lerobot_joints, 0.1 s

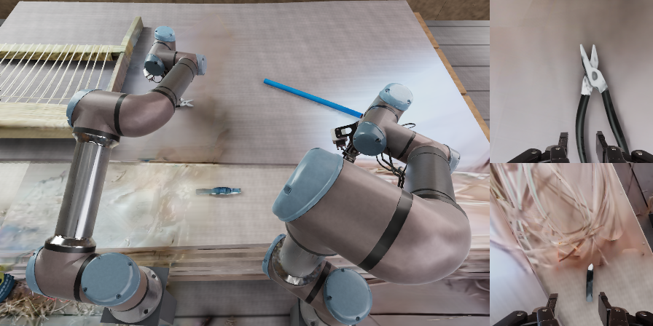R joints 59 -93 122 -117 -82 -96, 440 -344 242, 5 13 -99, -91 41 0, 47. L joints 84 -25 41 -106 -82 -89, 873 364 72, 1 14 -99, -99 10 0, 34. Camera -140 -29 1063, 55 2 -84, 6 -100 2
{"right_j1.pos": 59.3, "right_j2.pos": -93.4, "right_j3.pos": 122.3, "right_j4.pos": -117.5, "right_j5.pos": -82.4, "right_j6.pos": -96.1, "right_grip.pos": 54, "left_j1.pos": 84.3, "left_j2.pos": -24.8, "left_j3.pos": 41.5, "left_j4.pos": -106.4, "left_j5.pos": -82.3, "left_j6.pos": -89.1, "left_grip.pos": 38}

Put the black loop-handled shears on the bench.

{"right_j1.pos": 59.3, "right_j2.pos": -93.4, "right_j3.pos": 122.3, "right_j4.pos": -117.5, "right_j5.pos": -82.4, "right_j6.pos": -96.1, "right_grip.pos": 54, "left_j1.pos": 84.6, "left_j2.pos": -22.6, "left_j3.pos": 42.0, "left_j4.pos": -108.9, "left_j5.pos": -82.3, "left_j6.pos": -88.9, "left_grip.pos": 38}
